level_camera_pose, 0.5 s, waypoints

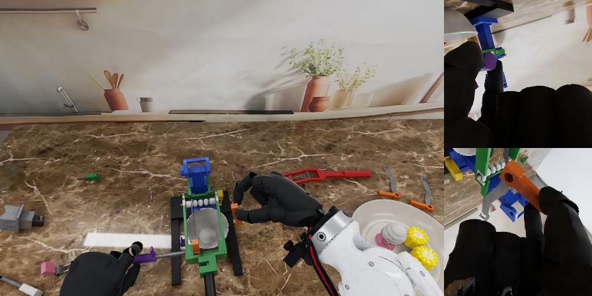R 25 411 244, -99 10 -5, 4 -11 -99, 8, tips 13 -140 193, 19 -149 181, -25 -133 94, -8 -135 88, 8 -125 80. L -166 523 188, 64 57 51, -11 -59 80, 13, tips -1 138 196, 5 154 185, -23 131 94, -13 128 84, 4 124 76. Camera 625, 0 73 69, 100 0 0
R506603311401510495504489401008t500500500i500500500m500500500r500500500l500500500 L459631297564557551489441580013t500500500i500500500m500500500r500500500l500500500

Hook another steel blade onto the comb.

R496609305402491485515498401000 L459631297564557551489441580000
